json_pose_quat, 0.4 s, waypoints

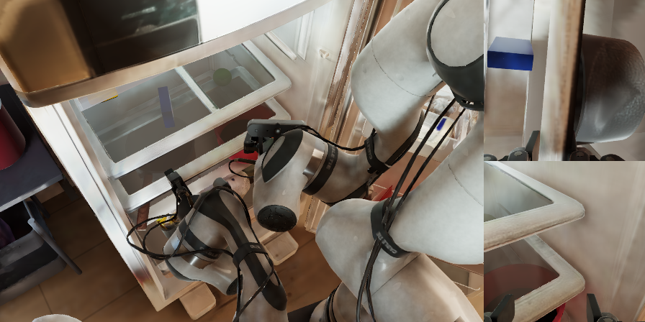R 464 -285 -44, 82 -36 -45, -39 -92 3, 67. L 470 -19 -126, 95 17 -27, -24 -14 -96, 28. Camera -104 8 808, 51 -18 -84, -34 -94 0
{"right": {"position": [0.464, -0.285, -0.044], "rotation": [0.115, 0.836, -0.164, 0.510], "gripper": 0.067}, "left": {"position": [0.470, -0.019, -0.126], "rotation": [0.445, -0.634, 0.481, -0.411], "gripper": 0.028}}

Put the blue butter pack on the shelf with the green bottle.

{"right": {"position": [0.462, -0.276, -0.043], "rotation": [0.104, 0.826, -0.185, 0.522], "gripper": 0.066}, "left": {"position": [0.456, -0.029, -0.125], "rotation": [0.436, -0.621, 0.494, -0.424], "gripper": 0.000}}
